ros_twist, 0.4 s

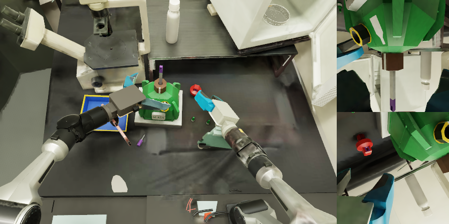R 400 -215 141, 88 22 -43, 0 89 46, 56. L 420 -24 191, 54 -79 -29, 83 56 1, 50. Camera -2 10 846, 45 -10 -89, -12 -99 5

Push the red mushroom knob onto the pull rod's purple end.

right_twist: {linear: {x: 0.038, y: -0.012, z: 0.038}, angular: {x: 1.29, y: 0.19, z: -0.50}}
right_gripper: {position: 0.057}
left_twist: {linear: {x: 0.000, y: 0.000, z: 0.000}, angular: {x: 0.00, y: 0.00, z: 0.00}}
left_gripper: {position: 0.049}
